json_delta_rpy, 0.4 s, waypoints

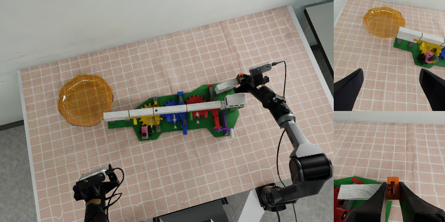R 482 -319 144, 71 7 -70, 8 -100 -1, 17. L 256 313 251, 71 -3 -71, 6 -99 11, 89. Camera 167 97 1180, 25 -7 -97, -27 -96 0

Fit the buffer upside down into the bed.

{"right": {"position": {"x": 0.0, "y": 2.7, "z": -12.5}, "rotation": {"roll": 0.0, "pitch": 0.1, "yaw": 0.0}, "grip": 0.00}, "left": {"rotation": {"roll": 0.0, "pitch": -0.1, "yaw": 0.0}, "grip": 0.89}}
